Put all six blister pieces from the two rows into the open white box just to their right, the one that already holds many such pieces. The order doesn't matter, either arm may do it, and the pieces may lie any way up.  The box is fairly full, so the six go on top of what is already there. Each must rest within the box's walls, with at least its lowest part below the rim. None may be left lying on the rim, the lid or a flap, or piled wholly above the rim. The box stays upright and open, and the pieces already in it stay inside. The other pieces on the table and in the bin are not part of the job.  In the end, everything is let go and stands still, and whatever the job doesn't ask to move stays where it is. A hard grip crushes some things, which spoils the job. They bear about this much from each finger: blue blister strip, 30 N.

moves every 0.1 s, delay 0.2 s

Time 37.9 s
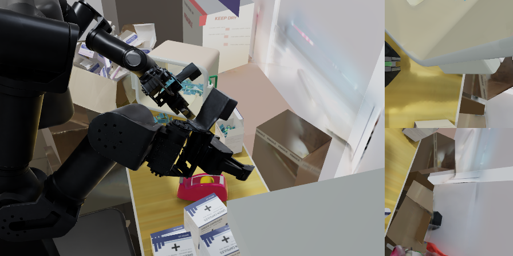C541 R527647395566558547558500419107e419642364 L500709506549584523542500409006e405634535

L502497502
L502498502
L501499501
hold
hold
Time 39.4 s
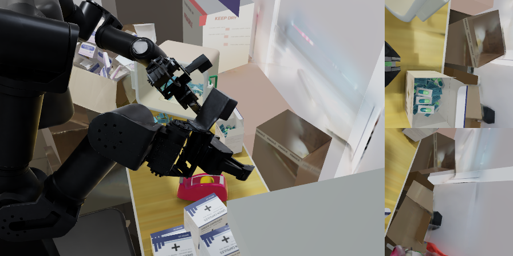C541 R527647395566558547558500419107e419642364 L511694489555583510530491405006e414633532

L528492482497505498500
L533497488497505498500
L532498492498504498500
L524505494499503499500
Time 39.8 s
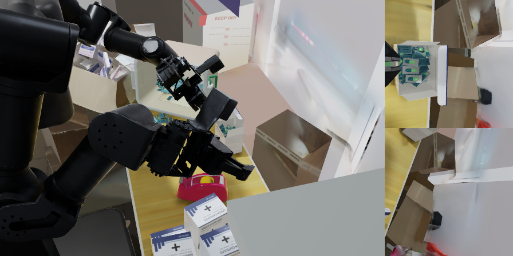C541 R527647395566558547558500419107e419642364 L521690479558582501523485404006e422633527

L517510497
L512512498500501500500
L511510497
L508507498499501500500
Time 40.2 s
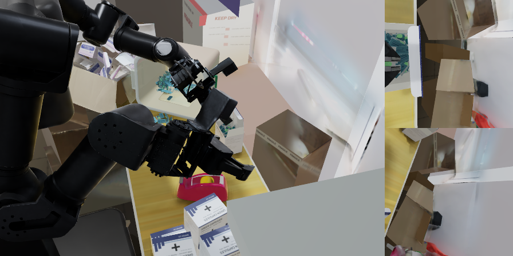C541 R527647395566558547558500419107e419642364 L530692478559581498519483403006e429631523

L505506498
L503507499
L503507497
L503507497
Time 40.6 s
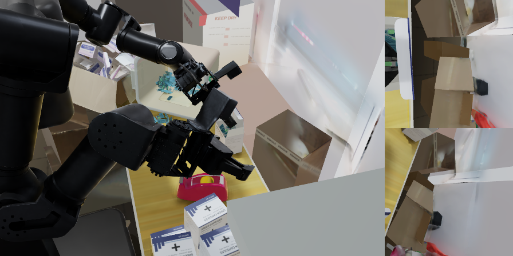C541 R527647395566558547558500419107e419642364 L533695477559581496518482403006e431630521

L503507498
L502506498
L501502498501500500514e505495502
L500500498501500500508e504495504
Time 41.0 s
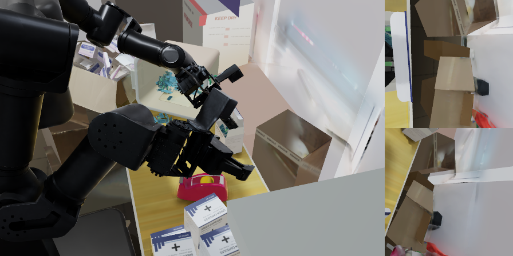C541 R527647395566558547558500419107e419642364 L535697477559581496518482403006e433630520

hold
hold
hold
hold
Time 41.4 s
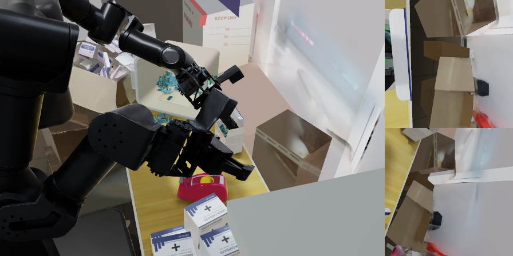C541 R527647395566558547558500419107e419642364 L535697476559581497518483403015e434629520

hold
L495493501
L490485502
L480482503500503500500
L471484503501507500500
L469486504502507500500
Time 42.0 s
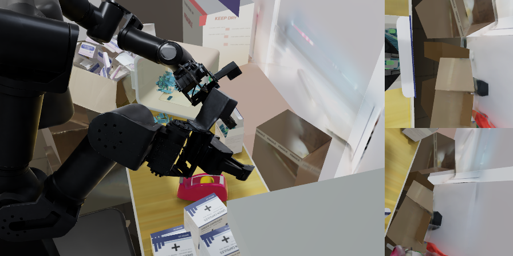C541 R527647395566558547558500419107e419642364 L532693477559581497517483403015e431629523

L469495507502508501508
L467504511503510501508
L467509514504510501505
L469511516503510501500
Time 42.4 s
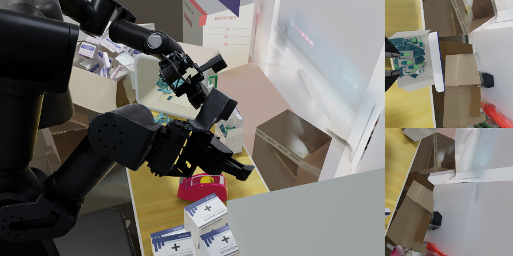C541 R527647395566558547558500419107e419642364 L520689479558581492506486401019e424628533

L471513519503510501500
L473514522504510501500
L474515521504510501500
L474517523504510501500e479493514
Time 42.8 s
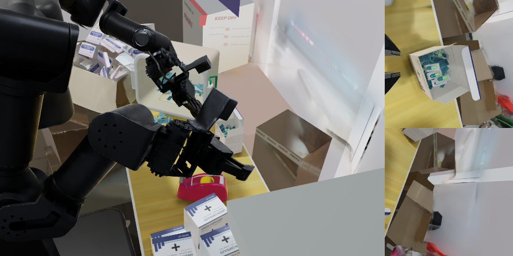C541 R527647395566558547558500419107e419642364 L508694486556582487491490401021e415624542

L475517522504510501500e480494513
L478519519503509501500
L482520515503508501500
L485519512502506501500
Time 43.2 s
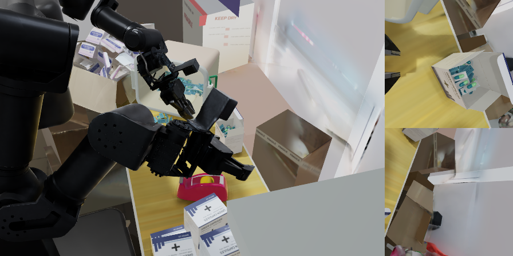C541 R527647395566558547558500419107e419642364 L499700495554583483476496403021e408621548

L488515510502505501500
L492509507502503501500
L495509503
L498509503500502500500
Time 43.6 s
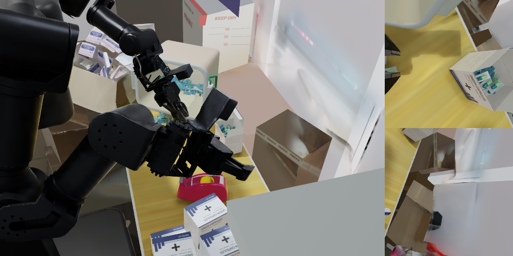C541 R527647395566558547558500419107e419642364 L494706499551584481468498405021e406619550

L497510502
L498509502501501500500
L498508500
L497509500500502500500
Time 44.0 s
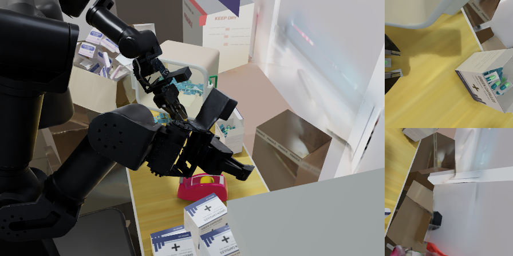C541 R527647395566558547558500419107e419642364 L493709501551584480466499406021e405620550

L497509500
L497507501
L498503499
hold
